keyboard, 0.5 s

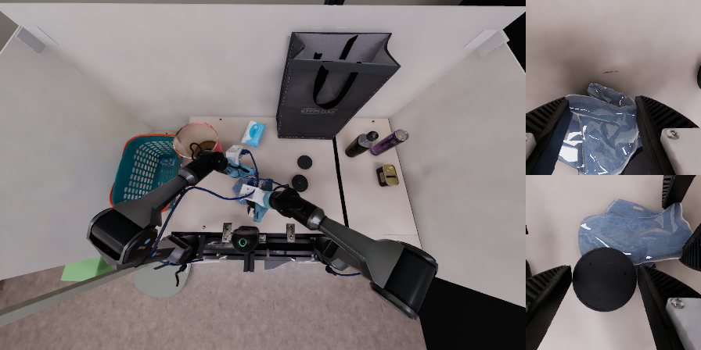R -37 627 80, -43 89 14, 30 0 95, 73. L -72 644 189, 37 93 8, 91 -35 -21, 67. Camera 690, 0 96 28, 100 0 0

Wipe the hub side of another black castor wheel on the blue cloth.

R> a3 f1 s13 x18 L> x22
